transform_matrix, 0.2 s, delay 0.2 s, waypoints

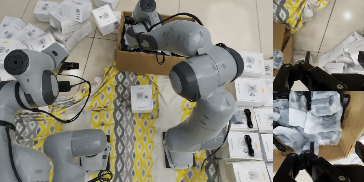R 681 -25 240, 45 16 -88, 13 96 24, 77. L 343 310 377, 43 2 -90, 0 100 2, 87. Camera -42 -7 1080, 33 -1 -94, -5 -100 -1
right matrix: -0.883 0.131 0.452 0.681 0.223 0.962 0.158 -0.025 -0.414 0.240 -0.878 0.240; gripper: 0.077
left matrix: -0.903 0.004 0.430 0.343 0.012 1.000 0.017 0.310 -0.430 0.020 -0.903 0.377; gripper: 0.087

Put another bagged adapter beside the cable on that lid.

right matrix: -0.883 0.117 0.455 0.702 0.213 0.963 0.165 -0.014 -0.419 0.243 -0.875 0.176
